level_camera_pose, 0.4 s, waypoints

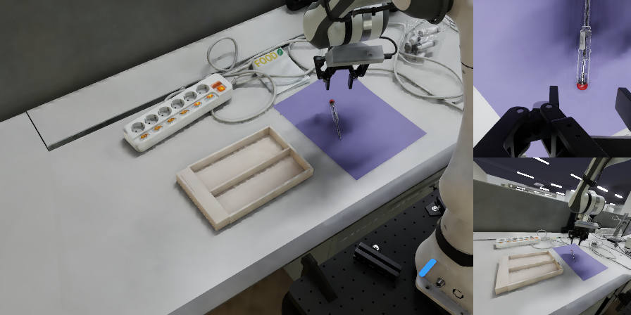R 268 1025 1097, 3 100 0, -100 3 -6, 56. Camera 1115, 0 77 64, 100 0 0
R567756524503600500400503494056

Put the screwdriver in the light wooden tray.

R565758525500600500400500493056
